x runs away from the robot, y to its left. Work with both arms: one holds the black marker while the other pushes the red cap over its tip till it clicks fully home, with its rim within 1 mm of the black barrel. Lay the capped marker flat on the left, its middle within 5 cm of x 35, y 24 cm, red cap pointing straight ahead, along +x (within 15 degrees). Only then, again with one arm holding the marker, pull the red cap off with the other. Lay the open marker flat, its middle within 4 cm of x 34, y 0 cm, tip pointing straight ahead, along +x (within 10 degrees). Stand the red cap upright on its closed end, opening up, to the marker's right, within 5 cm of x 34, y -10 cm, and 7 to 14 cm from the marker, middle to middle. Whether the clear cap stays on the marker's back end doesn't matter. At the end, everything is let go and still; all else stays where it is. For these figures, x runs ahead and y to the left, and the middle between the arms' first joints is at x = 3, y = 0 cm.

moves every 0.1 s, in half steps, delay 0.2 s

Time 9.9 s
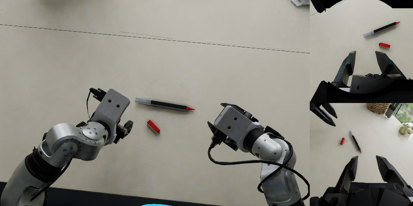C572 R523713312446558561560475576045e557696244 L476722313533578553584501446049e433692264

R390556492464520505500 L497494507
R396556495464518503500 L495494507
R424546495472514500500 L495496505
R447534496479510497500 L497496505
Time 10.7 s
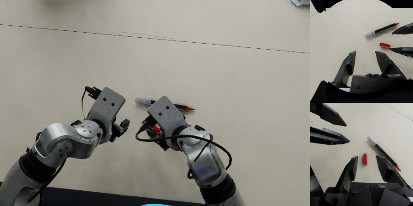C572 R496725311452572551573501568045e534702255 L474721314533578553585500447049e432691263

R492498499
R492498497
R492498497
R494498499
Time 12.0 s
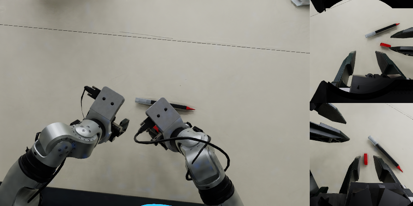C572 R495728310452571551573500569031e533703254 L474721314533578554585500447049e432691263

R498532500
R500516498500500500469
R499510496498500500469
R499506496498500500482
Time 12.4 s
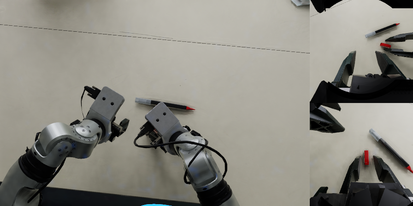C572 R495734310452571551573500569018e533704251 L474721314533578554585500447049e432691263

R501506496498500500490
R501506496498500500490
R501506496498500500490
R502496498
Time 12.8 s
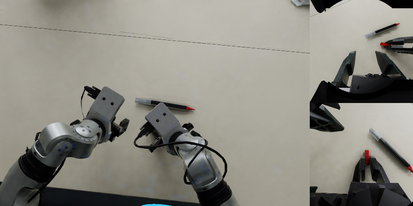C572 R495734310452571551573499569010e533704251 L474721314533578554585500447049e432691263

R504486497
R512466496
R518448497
R542444496 L510500503502508500500
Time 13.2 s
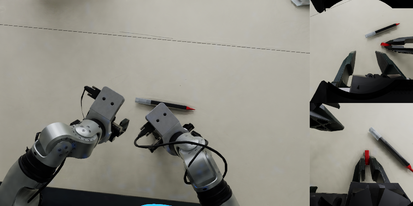C572 R496733310453572551573499568010e535704252 L474721314533578554585500447049e432691263

R562450493 L519502505502514498500e497486510
R579464490 L539504517504530499500e505480521
R583472490 L555508520504542497500
R566480492 L570514524504554497500
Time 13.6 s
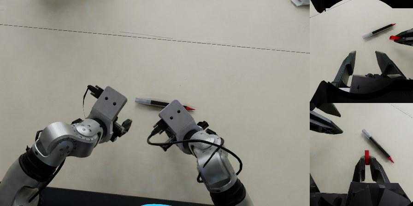C572 R506725309454573551573499568010e541702252 L478721314540577551580498440049e432689265

R544482496503498506490 L574518524504560497500
R520486501 L574518526506562499500
R510490503 L576520523506564499500
R502492502 L572520522506560499500
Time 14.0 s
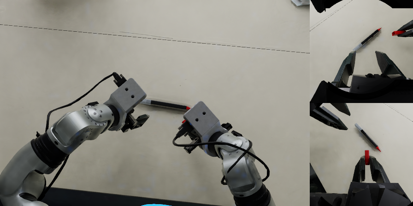C572 R516723308453572551573499568010e549700250 L491721319558574535555496417049e437685272

R502494502 L566520523506558499500
R502494502 L545516520506544501500
R503494504 L527512516507530503500
R502496502 L510506511505516503500
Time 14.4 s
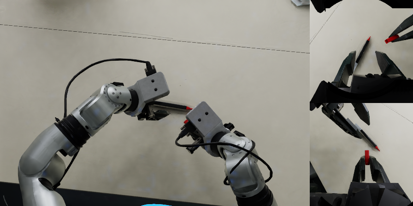C572 R516723308453572551573500568010e549700250 L504724322569571515524497403049e446682278

L507502505504508501500
L503498504
L504496501
L504498501
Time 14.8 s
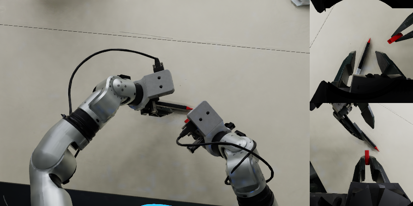C572 R516723308452571551573500568010e549700250 L505725323570571512519498402049e450682280

L504498501
L502498502
L502498502
hold
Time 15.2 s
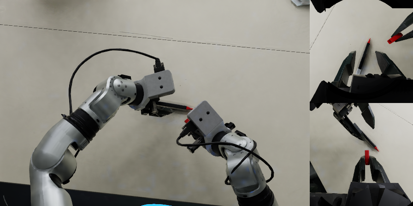C572 R516723308452571551573500568010e549700250 L505725323569571512518499402049e450682280

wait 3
L502510500500500500492
L504520499500498500492
L504538499500498500495
L500552498
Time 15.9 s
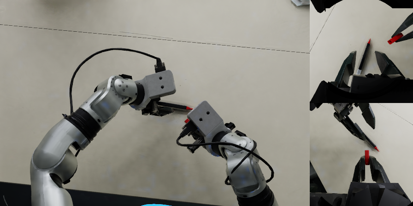C572 R516723308452571551573500568010e549700250 L506725323570571512517499402043e451683280

L498546498
L496532501
L496518501498498502480
L496514499498498502480
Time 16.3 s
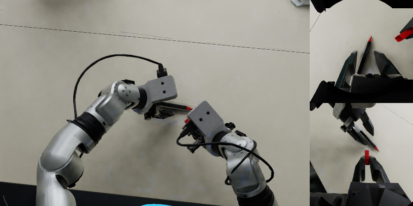C572 R516723308452571551573500568010e549700250 L507732323570571513518499402042e453685279

L495512497498500502480
L497510496498500500490
L497510496498500500488
L497510496498500500492
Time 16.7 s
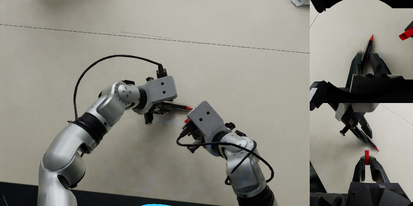C572 R516723308452571551573500568010e549700250 L506733323569571513519500402016e454685279

L497510494498500500488
L497510494498500500490
L497508494498500500491
L497510494498500500491
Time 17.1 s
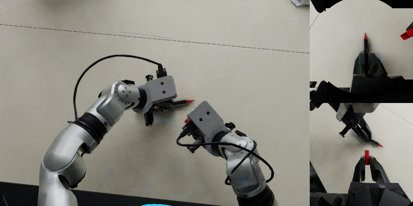C572 R516723308452571551573500568010e549700250 L506733324570571513519500402010e454686279

L497508494
R500500500500494500490 L495500495
R498500500500486500490 L495492493
R496500503498470500490 L486476490
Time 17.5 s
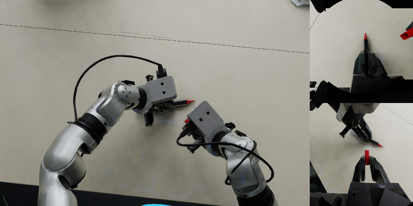C572 R516722308452571551573500569010e550699250 L507733323570570513518501402009e453686279

R492500503498456500490 L478462487498502500491
R492500501498446500490 L462452477500506498491
R490502499498440500490 L457448466499512496491
R492502499498438500490 L439454454501514494491
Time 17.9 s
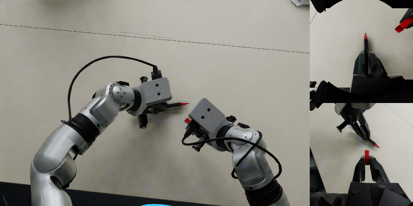C572 R516722308442572539556500583010e554695253 L501730321567573512518499402009e446684277

R494504501498436502490 L432458449501518492491
R496504501500440500490 L439460452503518492491
R494504501500444500490 L455458458505520491491
R484504500500456498490 L484464470505514491491
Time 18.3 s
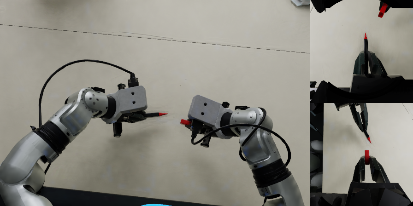C572 R513721309430570514521501598010e554688259 L486726312567574505510497401009e434680272

R476504501500468498490 L501472482503510493491
R476502499500484498490 L521478493503506493491
R478500501500494498490 L520482501503502495491
R488498504e499488508 L517484508
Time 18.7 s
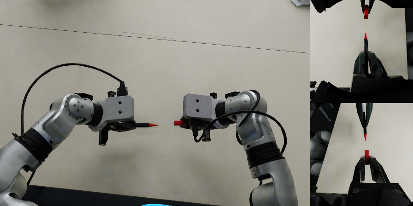C572 R509722308428570498499501600010e550685264 L484723307569572500502497400009e430678269

R493496505e503486506 L511486508503498495491
R499494504 L507486507
R496494503 L505486507
R499492506 L505486505
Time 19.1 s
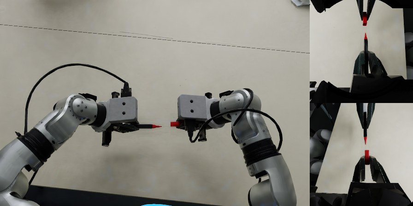C572 R508723308430571497498502600010e549684265 L486723307569572500502498400009e430678270

R499492506 L503488508
R501494504 L503488508
L501490506
L501494504
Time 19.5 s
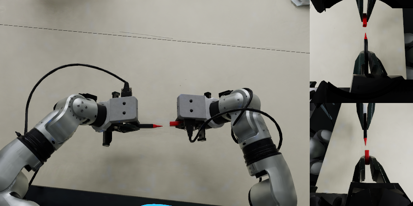C572 R508722308430571497498501600010e549684265 L486722307570572500503498400009e430678270

hold
hold
hold
R496502501
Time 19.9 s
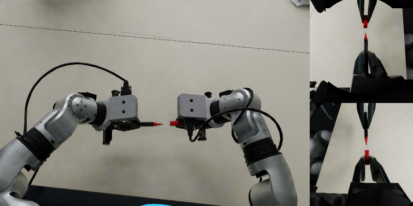C572 R508722309430571498498501600010e549684265 L486721308570571501503499400009e430678270

R492502501
R484504498
R479506497
R473504498
R469504496
R465502497
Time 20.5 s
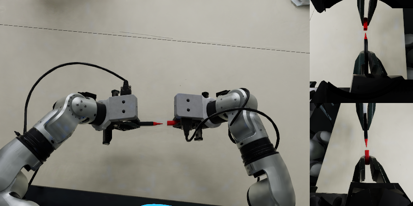C572 R505722309429571498499501600010e548684266 L487721308570571502503499400009e430678270

R467502499
R475504498
R480504499
R482502499
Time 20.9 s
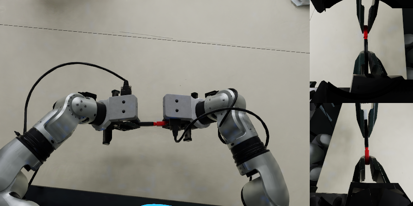C572 R499722308429570497498502600010e546685266 L487721308570571501503499400009e430678270

R480502499
R476502499
R480500501
R480500499 L504498499
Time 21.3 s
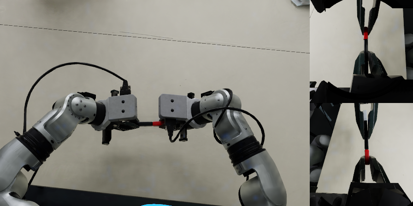C572 R498723308430571498500502600010e545685267 L486721308570572501504498400009e430678270

R475500498 L506498499
R473500498 L508498499
R475498498 L510498497
R479496497503494504490 L512496496501504496491
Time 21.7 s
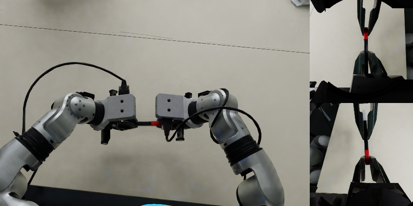C572 R497723309431572499501502600010e544685267 L485722308569572502505498400009e430678269

R479496495503494504490 L514494496501504496491
R481496495503494504490 L514494496501506496491
R481496495503494504490 L514494496501506496491
R481496495503494504490 L514494496501506496491
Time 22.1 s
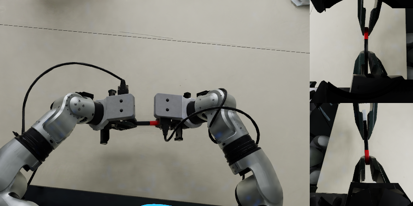C572 R497723309431572499501502600010e543685267 L485722308569573502505498400009e430678269

R481496497503494504490 L514494496501504496491
R481496497503494504490 L514494496501504496491
R491496495503496504490 L514494496501504496491
R501496496503496504490 L516494496501506496491
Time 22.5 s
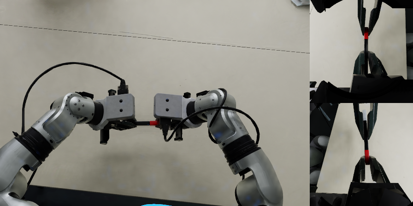C572 R496723309431572499501502600010e544685267 L484722308569573502505498400009e430678269

R507496495503494504490 L514494496501506496491
R514496496 L512494496501504496491
R506498497501496504520 L506496497
R502500498498500502520 L504498497
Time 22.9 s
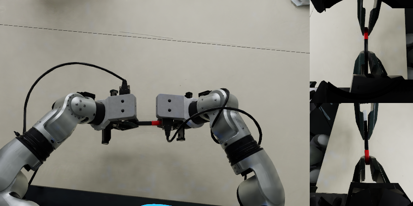C572 R498723309430572499498500600010e544685267 L486722308570571502504499400009e430678270

R500502498498500502516
L494502503
L494502503
L494502503
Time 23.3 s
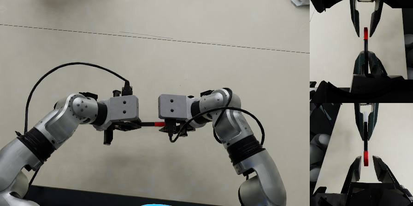C572 R498722309430571498498500600028e545685267 L487721308571571501502499400009e430678270

L494502503
R504498499 L484500500
R510494501 L472498500
R520488499508500497507 L452496503500486500491
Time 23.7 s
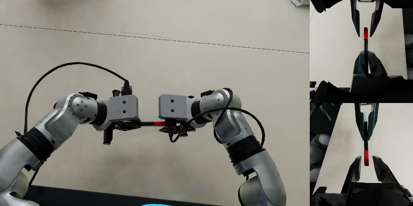C572 R498723309429571498498501600028e546685267 L486721308570571502503499400009e429678269

R526484500514500496507 L440496507500474498491
R526482498529500494505 L437500513500456498491
R524482499541500492500 L448502518502444498491
R520482497555500488500 L450506519502436498491
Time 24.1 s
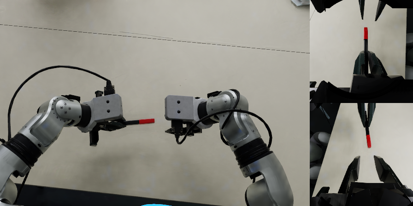C572 R503721308431572503499495600034e550685264 L476722309569572511518498402009e425676264

R514480500563500487500 L451506521502432498491
R510480501569500486500 L449506524502432498491
R512478502569500486500 L447504524500430498491
R510476501570500484500 L445506522500430500491
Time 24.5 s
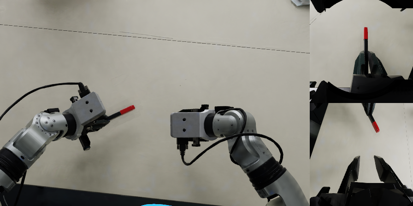C572 R507719307436572527498464593035e558688256 L466724312559572538555499416009e420674258

R512476500570500484500 L442508521500430500491
R512478498570500484500 L442510521500430500491
R512480498570500484500 L440510521500430500491
R510478499570498484500 L446514518500436500491
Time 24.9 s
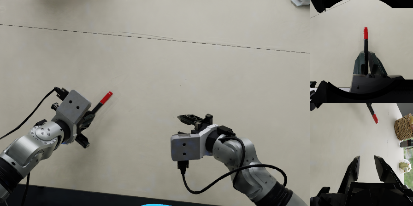C572 R510717307443562554495432573035e563690247 L456726316537572559585500447009e419675254

R512480496570498484500 L447520514500440500491
R511482494562498485500 L461528512500456500491
R509484493557498486500 L471536508500470500491
R505484495543498490500 L482532503500486502491
